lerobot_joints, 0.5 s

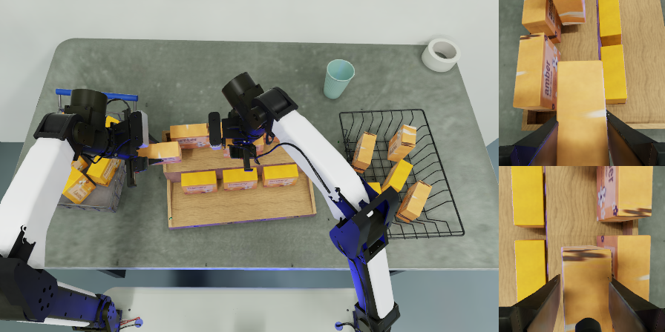R joints 39 124 126 -71 -5 -58, 389 15 173, 20 29 -94, 97 8 23, 35. L joints -4 90 81 -60 33 78, 348 191 195, 25 -55 -79, -97 -12 -22, 33. Camera -10 1 883, 43 -2 -90, 0 -100 3
{"right_j1.pos": 38.6, "right_j2.pos": 123.7, "right_j3.pos": 126.5, "right_j4.pos": -71.0, "right_j5.pos": -5.5, "right_j6.pos": -57.8, "right_grip.pos": 40, "left_j1.pos": -3.6, "left_j2.pos": 89.5, "left_j3.pos": 80.9, "left_j4.pos": -59.8, "left_j5.pos": 32.6, "left_j6.pos": 78.3, "left_grip.pos": 38}

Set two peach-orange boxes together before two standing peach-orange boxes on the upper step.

{"right_j1.pos": 38.9, "right_j2.pos": 124.8, "right_j3.pos": 127.3, "right_j4.pos": -71.3, "right_j5.pos": -6.7, "right_j6.pos": -58.8, "right_grip.pos": 22, "left_j1.pos": -3.7, "left_j2.pos": 89.6, "left_j3.pos": 80.9, "left_j4.pos": -59.8, "left_j5.pos": 32.6, "left_j6.pos": 78.4, "left_grip.pos": 22}
